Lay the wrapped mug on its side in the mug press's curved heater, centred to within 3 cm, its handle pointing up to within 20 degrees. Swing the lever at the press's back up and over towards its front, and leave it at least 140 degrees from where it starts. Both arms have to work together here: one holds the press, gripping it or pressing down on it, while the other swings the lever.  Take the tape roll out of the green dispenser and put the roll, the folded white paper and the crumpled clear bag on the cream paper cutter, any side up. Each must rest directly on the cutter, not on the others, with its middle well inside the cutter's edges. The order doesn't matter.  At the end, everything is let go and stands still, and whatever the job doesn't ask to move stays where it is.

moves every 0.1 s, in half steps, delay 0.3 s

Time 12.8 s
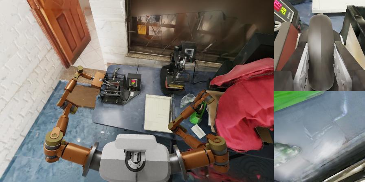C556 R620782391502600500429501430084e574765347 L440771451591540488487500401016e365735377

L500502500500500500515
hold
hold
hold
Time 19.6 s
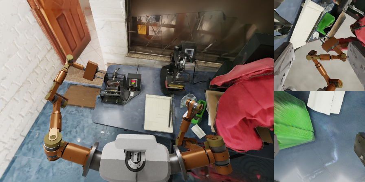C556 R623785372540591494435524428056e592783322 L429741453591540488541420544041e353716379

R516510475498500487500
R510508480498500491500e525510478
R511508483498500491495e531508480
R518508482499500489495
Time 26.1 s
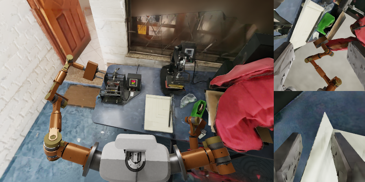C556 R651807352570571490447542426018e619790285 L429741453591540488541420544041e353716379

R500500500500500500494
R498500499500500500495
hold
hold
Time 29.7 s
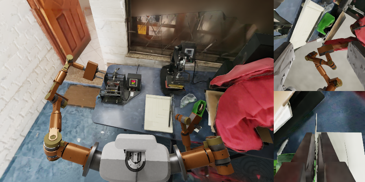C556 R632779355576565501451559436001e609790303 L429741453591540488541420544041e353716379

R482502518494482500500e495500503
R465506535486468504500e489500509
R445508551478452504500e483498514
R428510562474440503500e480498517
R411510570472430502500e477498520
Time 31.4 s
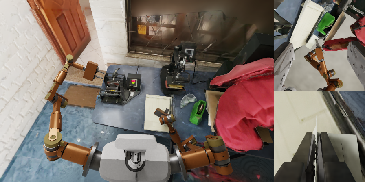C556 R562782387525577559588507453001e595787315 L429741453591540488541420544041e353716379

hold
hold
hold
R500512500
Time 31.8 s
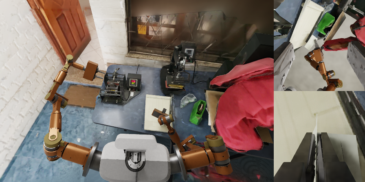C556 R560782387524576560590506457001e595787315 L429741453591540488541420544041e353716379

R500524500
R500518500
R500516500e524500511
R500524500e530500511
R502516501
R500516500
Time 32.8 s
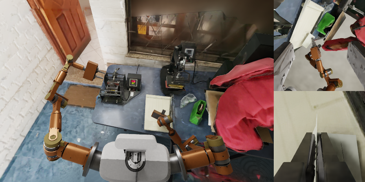C556 R560790387523576560590507457001e600788314 L429741453591540488541420544041e353716379

R502516501
R500514500
R501508498500500500513
R501502498500500500514
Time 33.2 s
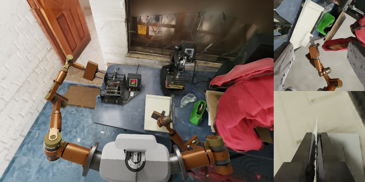C556 R560793387523576560590507457001e603788314 L429741453591540488541420544041e353716379

R500500500500500500505
hold
hold
hold
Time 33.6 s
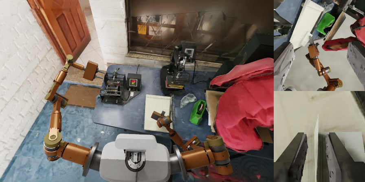C556 R560794387524576560590507457013e604789313 L429741453591540488541420544041e353716379

R500488500500500500521
R500476500500500500521
R499476502500498500505
R499476502500500500516e498492529
R500472500500500500516e497490532
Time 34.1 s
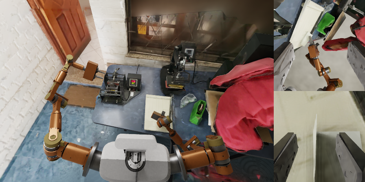C556 R560792387524576560590506457034e603788315 L429741453591540488541420544041e353716379

R499474502
R500474500
R500472500
R499474502
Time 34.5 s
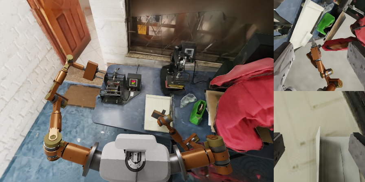C556 R560787387523576560590506457050e602787320 L429741453591540488541420544041e353716379

R500488500
R500496500e505496512
Re505496512
hold
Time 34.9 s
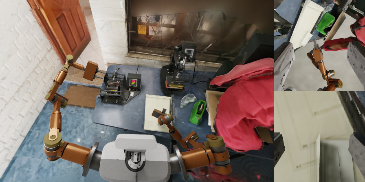C556 R560783387523576560590506457050e600785323 L429741453591540488541420544041e353716379

hold
hold
R507502512498502499500e499498502
R529502544498508499500e502496509
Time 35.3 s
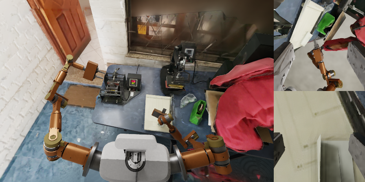C556 R560782387523576560590506457050e601785324 L429741453591540488541420544041e353716379

R557504581498516499500e504492516
R589508609496522499500e506488523
R618514624492526500500e508486529
R642522625489528501500e509482534
R658532615489528503500e511482533
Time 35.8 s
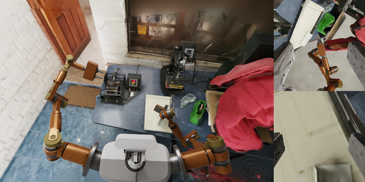C556 R571784402529578556585505448050e601784327 L429741453591540488541420544041e353716379

R659540597488526505500e514482531
R649544575488522505500e514482529
R628544552490518505500e512484524
R597538533492512506500e509488517
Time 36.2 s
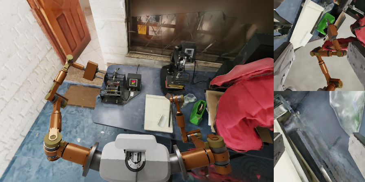C556 R603791427538583542573501432050e603780333 L429741453591540488541420544042e353716379

R555524518496506505500e507492510
R519508508e503496505
hold
hold
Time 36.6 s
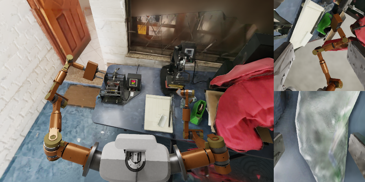C556 R625798435539586534566500425050e605778337 L429741453591540488541420544042e353716379

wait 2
R501506502500500500508
R503514505498500499508
R505516506498498499508
R505516506500498500506
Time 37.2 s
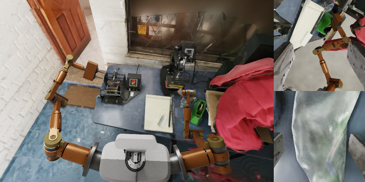C556 R625798435538586534566500425056e606778338 L429741453591540488541420544042e353716379

R505516506502498501508
R505518506500498500506
R507520506
R508522507
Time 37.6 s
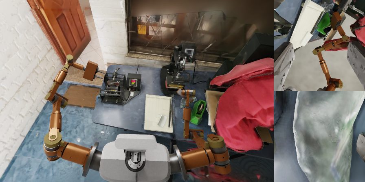C556 R625802437538586535568500426068e606778337 L429741453591540488541420544042e353716379

R510524509
R512526510
R507516506
R507516506
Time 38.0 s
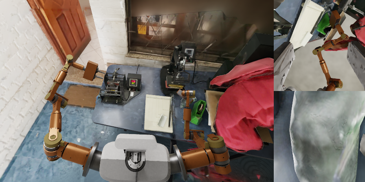C556 R627806438538586535568500427070e607778336 L429741453591540488541420544042e353716379

R510522509
R509516505
R507514504
R508518509
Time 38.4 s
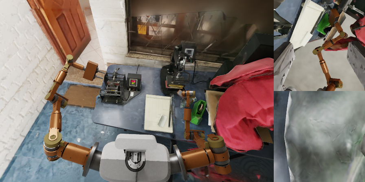C556 R628811440538586535568500427070e608778336 L429741453591540488541420544042e353716379

R508518507
R507514506
R503508503500500500495
R502502501500500500495
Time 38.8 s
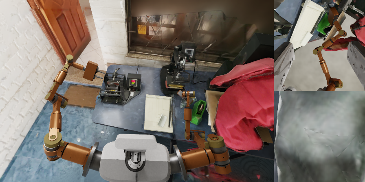C556 R630814441538586535568500427070e609778336 L429741453591540488541420544042e353716379

R501502498500500500493
R501502498500500500493
R500502500500500500493
R500502500500500500493
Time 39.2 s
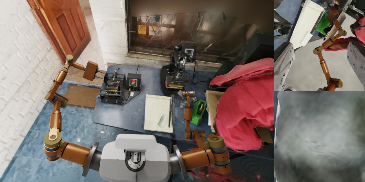C556 R631814442538586535568500427063e609778337 L429741453591540488541420544042e353716379

R499502498500500500493
R499502498500500500493
R500500500500500500493
R500500500500500500493
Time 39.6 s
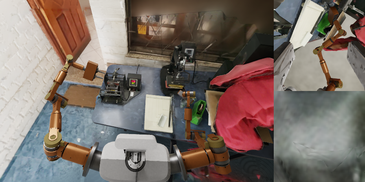C556 R631814442538585535568500427053e609778336 L429741453591540488541420544042e353716379

R500502500500500500493
R500502500499502502493
R500500500500502500493
R500500500500500500495
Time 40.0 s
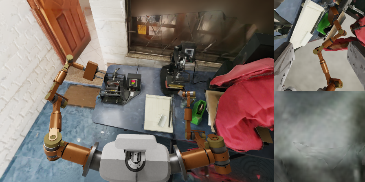C556 R631814442538585535568500427045e609778336 L429741453591540488541420544042e353716379

R500500500500500500495
R504494495500500500507
R507486492
R509480490
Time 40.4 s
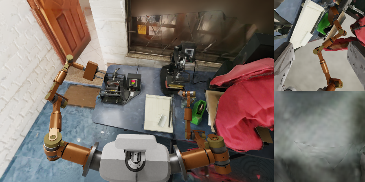C556 R631814442538586535568500427045e609778336 L429741453591540488541420544042e353716379

R509474492
R508472494
R503474497500500500507
R497472497
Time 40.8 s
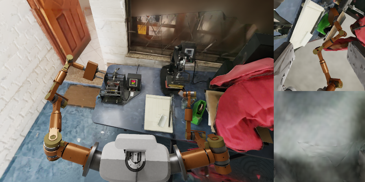C556 R632811440538586534568500427043e610778336 L429741453591540488541420544042e353716379

R494470498
R494470498
R494474498
R491476495
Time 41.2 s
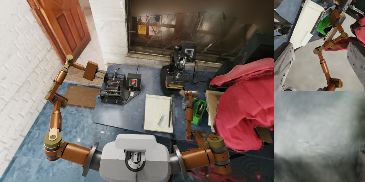C556 R632806439537586534568500426043e610778337 L429741453591540488541420544042e353716379

R485478494
R483478493
R481478492
R484478491
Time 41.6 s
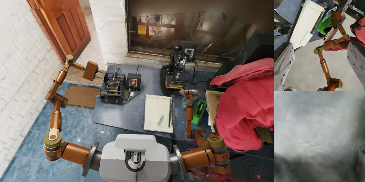C556 R630801438537586534567500426043e609777338 L429741453591540488541420544042e353716379

R489486495
R489486495
R486482492
R481478492
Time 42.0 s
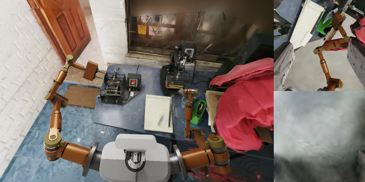C556 R627797436537586534568500426043e607777339 L429741453591540488541420544042e353716379

R481478492
R481478492
R489486495
R496494499
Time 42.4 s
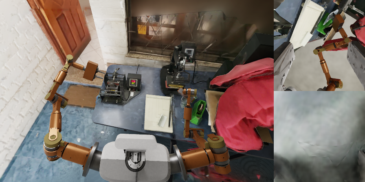C556 R624793434537586534567500426043e606777339 L429741453591540488541420544042e353716379

hold
hold
hold
R485498502500496500500e498500499
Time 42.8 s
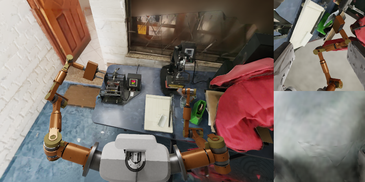C556 R622792433537586534568500426043e604776340 L429741453591540488541420544042e353716379

R442498506502490501500e491500502
R385496510504482501500e480498505
R334494503503474503500e473496507
R303496488503468503500e468496509
R292500470501466502500e466496509
R293506452500464500500e466494509
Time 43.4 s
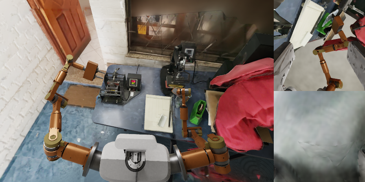C556 R600791435532586540576502435043e601776340 L429741453591540488541420544042e353716379

R310512436501466498500e468494509
R338518427499468498500e473494507
R371518429497474495500e475494507
R409516442497480495500e481494507
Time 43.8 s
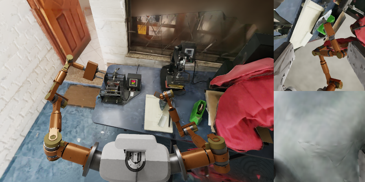C556 R557792425520586547590503456043e595775342 L429741453591540488541420544042e353716379

R448510466499488498500e491496503
R483504489e498500501
hold
hold
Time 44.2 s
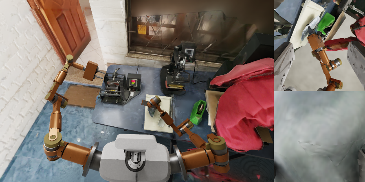C556 R536796412515586548596500471043e591774343 L429741453591540488541420544042e353716379

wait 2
R500512500
R500524500
R501518498
R501516498
R500520500e513500504
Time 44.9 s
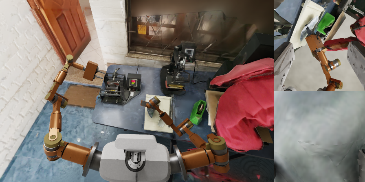C556 R536798413515586548596500471043e591774343 L429741453591540488541420544042e353716379

R500520500e515500506
R502516501
R500506500500500500525
R502502501500500500525
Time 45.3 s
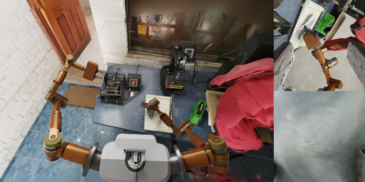C556 R536802412515586548596500471043e592775342 L429741453591540488541420544042e353716379

R500500500500500500509
hold
hold
hold
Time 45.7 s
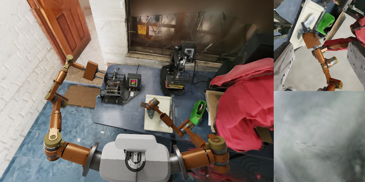C556 R536802413515586549595500470067e593775343 L429741453591540488541420544042e353716379

R500488500
R500476500
R500472500
R500480500
R500480500e505488518
R500476500e506486523
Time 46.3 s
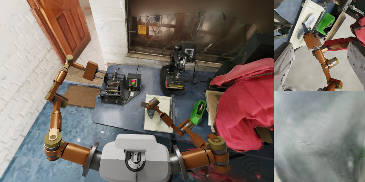C556 R536799412516586548595499470067e593774344 L429741453591540488541420544042e353716379

R501470502
R500480500
R499480502500500500495
R500474500500500500495
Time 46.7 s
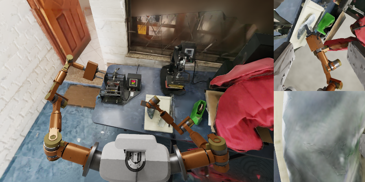C556 R536794412515586548595500470067e592772347 L429741453591540488541420544042e353716379

R499470502502500501493
R500480500500500500493
R500492500500500500493
R500498500500500500493
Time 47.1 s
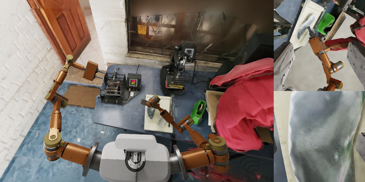C556 R536789412515586549595500470060e592770349 L429741453591540488541420544042e353716379

R500500500500500500493
R500500500500500500493
R498500499500500500495
hold
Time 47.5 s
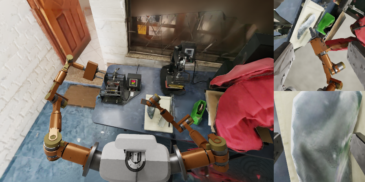C556 R536788412516586548595500470050e591770350 L429741453591540488541420544042e353716379

hold
hold
R503498503e500500500
R513490512e501500498
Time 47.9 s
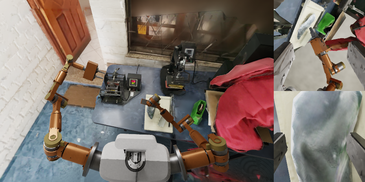C556 R536788412516586548595500470046e591770350 L429741453591540488541420544042e353716379

R528478525502500499500e499502498
R544468534503502497500e499502496
R561462541504504495500e499502496
R579460544502504494500e497502495
R598460543500506494500e500502494
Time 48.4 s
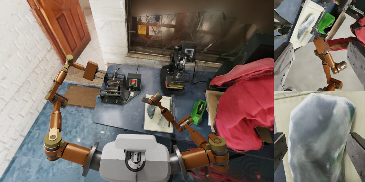C556 R541784417516585550595499470046e591770349 L429741453591540488541420544042e353716379

R617462541498508491500e500502494
R632468533495510488500e500502494
R646476522491512489500e500502494
R654484508488514490500e502502494
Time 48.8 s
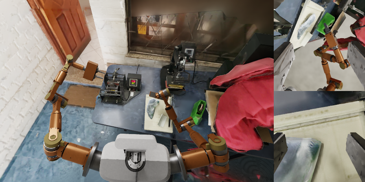C556 R562775427523584549594493467046e591770348 L429741453591540488541420544042e353716379

R659494492484514489500e504502493
R659504476482514491500e506502493
R655510462479514492500e506504493
R644518451477512493500e506502495
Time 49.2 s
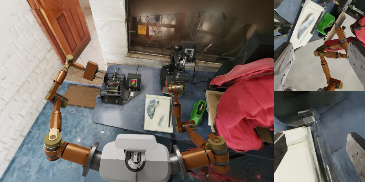C556 R594771429534585539590482461046e591771347 L429741453591540488541420544042e353716379

R629522444476512497500e506502495
R611524441478510498500e505502497
R592522442480508498500e506502495
R572520448483508501500e505502497
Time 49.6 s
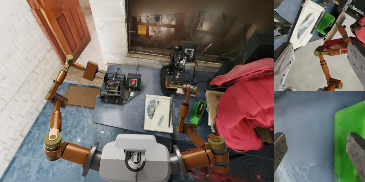C556 R625774420541588522585470457046e592771346 L429741453591540488541420544042e353716379

R551516461487506502500e504500499
R528508477492502500500e502500499
R509502490e501500498
hold
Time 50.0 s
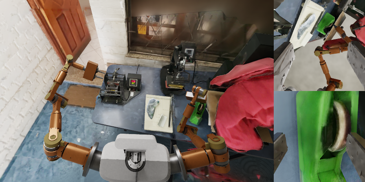C556 R641778409542590508583465457046e593771346 L429741453591540488541420544042e353716379

hold
hold
hold
R509504498496504507495
